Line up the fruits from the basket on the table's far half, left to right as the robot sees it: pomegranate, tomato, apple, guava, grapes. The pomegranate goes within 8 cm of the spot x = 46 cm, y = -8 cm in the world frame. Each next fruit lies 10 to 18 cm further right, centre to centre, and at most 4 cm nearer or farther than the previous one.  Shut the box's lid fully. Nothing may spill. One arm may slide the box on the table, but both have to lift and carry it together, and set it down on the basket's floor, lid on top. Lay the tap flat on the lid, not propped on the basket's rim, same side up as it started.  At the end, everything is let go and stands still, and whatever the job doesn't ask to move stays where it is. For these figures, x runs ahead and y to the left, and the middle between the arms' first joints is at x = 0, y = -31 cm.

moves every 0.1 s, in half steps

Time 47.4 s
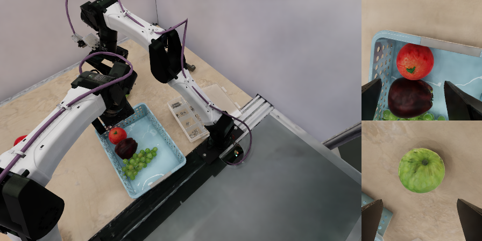C561 R435645385467594488525521595088 L441642329454583531571514569072

R501512497
R501508497
R497502499
hold
R496498500
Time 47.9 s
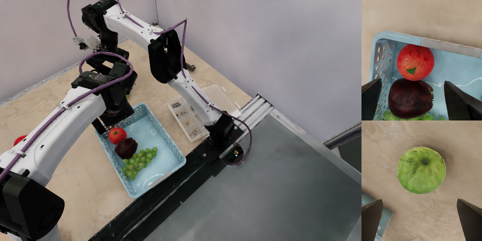C561 R436646385469594486525522594088 L441642329454583531571514569072

R496496500
R496494500
R496494502
R498494501
R498494501
R498494501
R498494501
R498496501
R500496500
R500496500 L500504500503500501500
R500496500 L498512501
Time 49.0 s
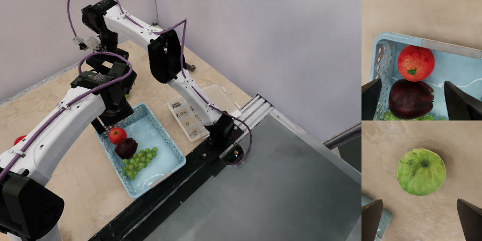C561 R435647385469594486524522594088 L441642329454583531571514569072

R500494500 L496532500506500503500
R500492500 L489552497507500505500
R500492500 L486570496507500505500
R500492500 L488574502511500503500
R500492500 L490572507513500502500
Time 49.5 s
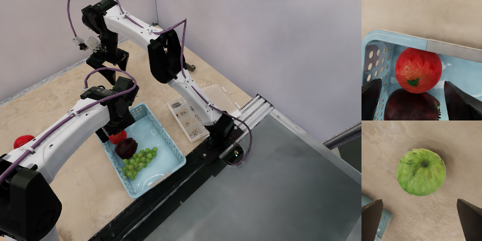C561 R435647385469594486525522594088 L440653326453583529570516569072

R500492500 L489570510513500502500
R500492500 L490558512513500502500
R500492500 L490554512513500502500
R500494500 L491542509509500504500
R502496499 L492534506506502503500
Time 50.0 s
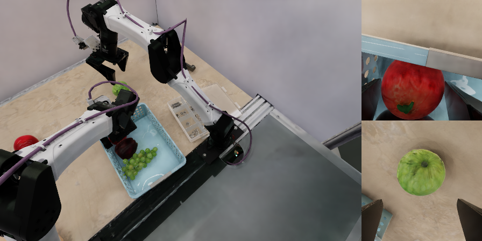C561 R435646385468594487524522595088 L439665327453582533570512570072

L493522504
L491520500
L491516496498500505500
L490514494498500505500
L492514493497500506476
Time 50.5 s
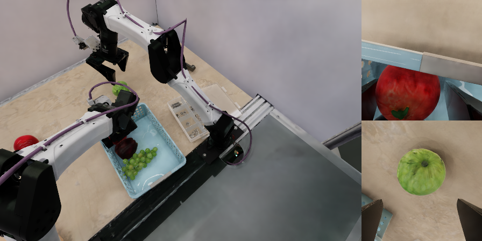C561 R435646385468594487524522595088 L439665328454581535570510570068

L492514493497500506476
L492514493498500505483
L492514493498500505485
L495512494497500504486
L496512493496502505486
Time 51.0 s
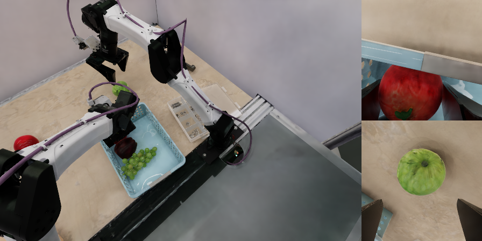C561 R435646385468594487524522595088 L438666328452580536570510571062

L498498492
L499482494
L503442496
L507402501
L514362509
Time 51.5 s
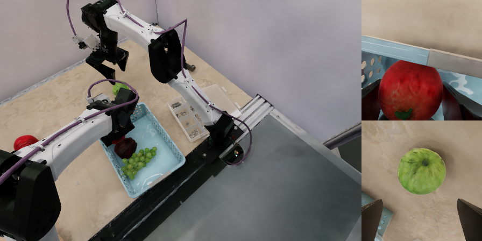C561 R435646385468594487524522595088 L438661328451580533570514570062

L516342514
L514366501
L511396490
L506438481
L508464480
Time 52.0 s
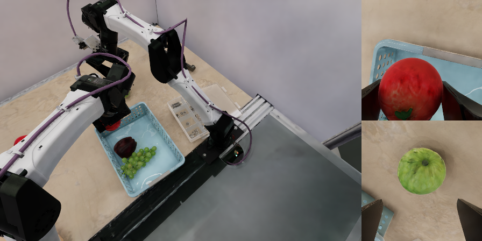C561 R435646385468594487524522595088 L438642330450580534570513570062

L510474488
L513476495
L513474500504500495490
L515478503504500495490
L512486501
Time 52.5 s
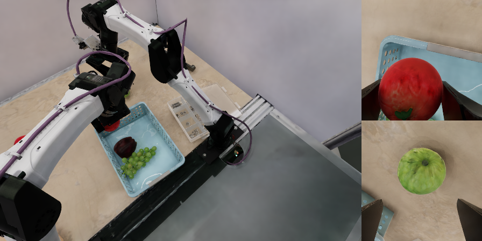C561 R435646385468594487524522595088 L439640329450580533570515570062

L509492500
L504498500
hold
hold
hold
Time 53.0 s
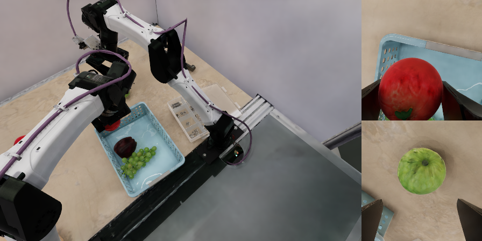C561 R435646385468594487524522595088 L439639329450580533570514570062

L488500504
L474500507
L433498515501504497490
L396498521501506497490
L351498526502508499490
L334492533502510499490
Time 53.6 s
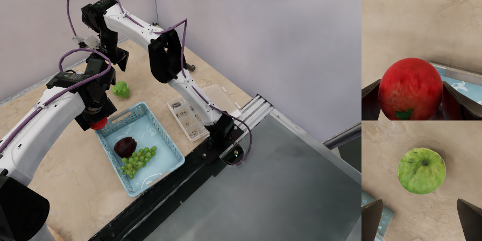C561 R435646385468594487524522595088 L424640331451581531569514571062

L339494537504516500490
L348500542504520500490
L368522538504522500490
L383540535504520500490
L404574532503518501490
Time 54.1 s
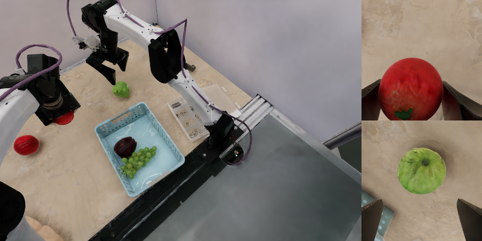C561 R435646385468594487524522595088 L395641336452581534571512569062

L419602531500516500490
L433622531500514500490
L441634529500512500490
L458618522502508499490
L473598521504508500490
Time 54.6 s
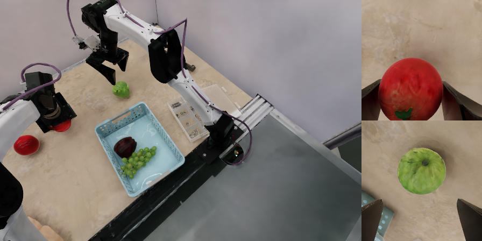C561 R435646385468594487524522595088 L384660338454582534574514566062

R504494486501496502500 L485566519507506501490
R510490472502492504500 L491548516507506501490
R527470431503478510500 L490534512505504502490
R529442405509466522500 L490530507
R531434371515452533500 L492528502500504500519
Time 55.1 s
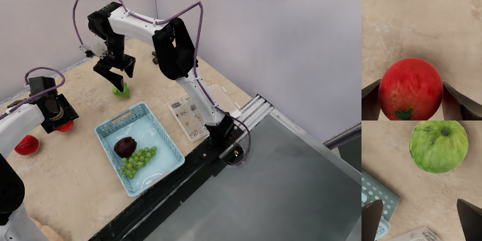C561 R445646375472594482519524595088 L384664341454580538574511566063

R524438352517442541500 L492528497497504499519
R524462345515438542490 L494530497497504499517
R525484349514438540490 L494530497
R528498352512440536486 L495516498
R530500351510440536493 L495504498
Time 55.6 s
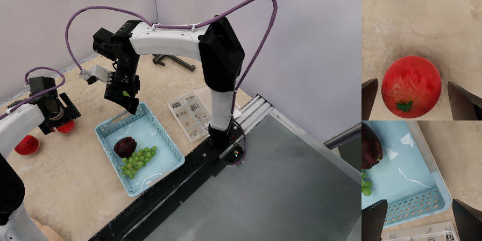C561 R457640343463590476481517597075 L384664341454580538574511566080

R530500346510440536490 L498470501
R533500345510442536494 L502438504
R533508349509444534500 L503404510
R533516356508448532500 L506388511
R517516394507462526500 L505404502
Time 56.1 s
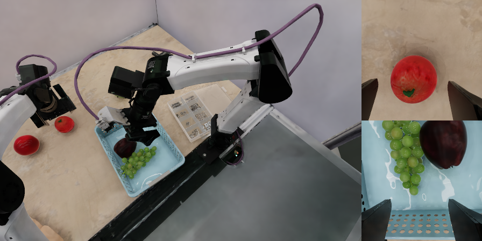C561 R470641312458584464444507582067 L383652343454581537574512566080

R503514428506476520500 L506424495
R486506469505492513500 L508456489
R479504491505500509500 L506474490
R481504499503502505500 L503482494
R486504499 L502480499
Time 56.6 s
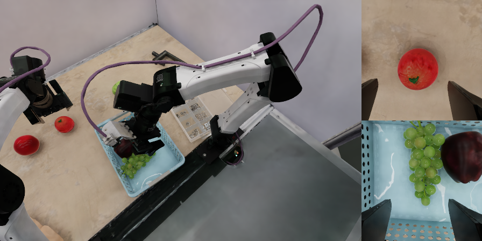C561 R470642306456581462437502578067 L384647341455582535575513565080

R487504498 L502478504
R490504498 L503476505505502502500
R492504497 L501478506505502502500
R495506498 L501480506
R496506497 L500486504
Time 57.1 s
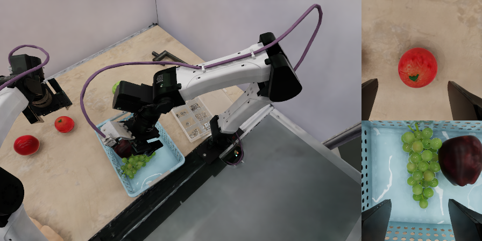C561 R469642306454581463437500578067 L384645341455582536575513565080

R497506499 L500492504
R500506500
R500504500
hold
L498504501
L498504501
L498504501
hold
L498504501
hold
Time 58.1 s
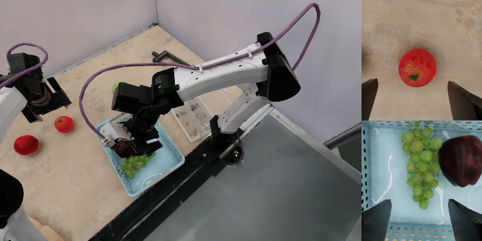C561 R469643306455581463437501578067 L384644342455581537575512565080

hold
R498506501
R498512501498500501500
R494534501496498505500
R490550503495498507500
R489570501495498507500
R484576499494498510500
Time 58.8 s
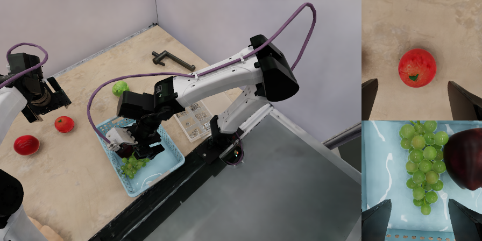C561 R470652306456582463438502578067 L384644342455581537575512565080

R481574499495498512500
R478570498495498512500
R475556500496498514500
R474546498496498514500
R477528499496498514500
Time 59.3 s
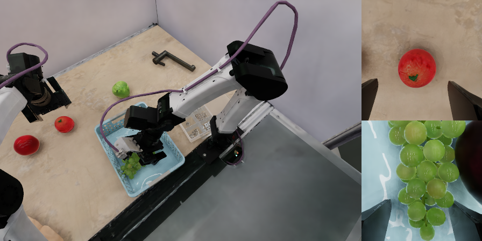C561 R470668306456581462438503578067 L384644342455581537575512565080

R478516498497496511500
R481502499497496511500
R491502500497496506500
hold
hold
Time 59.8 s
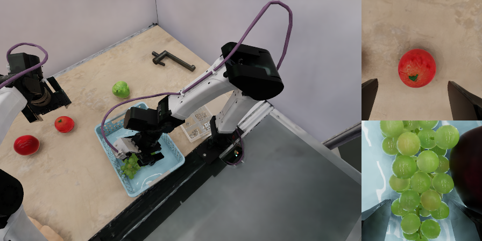C561 R467668306452579462438500578067 L384644342455581537575512565080

R501502502498498501460
R503502501498498501460
R503502501497498499460
R503502501500498500460
R503502501500498500460
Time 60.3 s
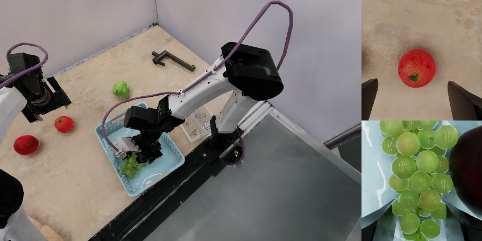C561 R467668306452578460437501578049 L384644342455581537575512565080

R503502501500498500460
R503492501
R503480501
R503450501
R503418501
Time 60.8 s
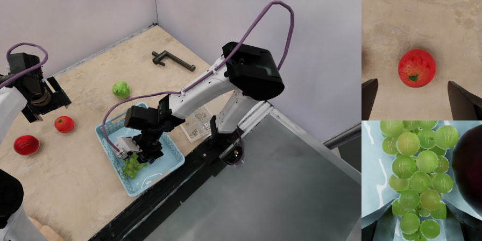C561 R469668306454579460436502577049 L384644342455581537575512565080

R496380502
R487350500
R491352500
R504368500
R514404501502502495490
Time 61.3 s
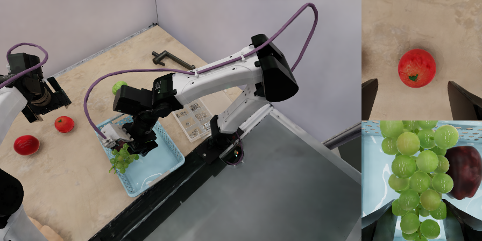C561 R465647306451577460436499577049 L384644342455581537575512565080

R516428501501502493490
R514452501
R509462500
R502468499
R497466499501502506490
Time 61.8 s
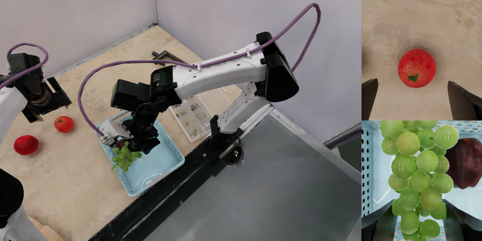C561 R468642306456580460436503577049 L384644342455581537575512565080

R493464499500502509490
R491464500500502509490
R489466501500502509490
R493476499501502506490
R498492501
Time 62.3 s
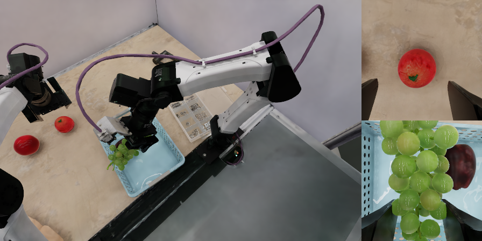C561 R467637306452578460436500577049 L384644342455581537575512565080

hold
R501504502
hold
hold
hold
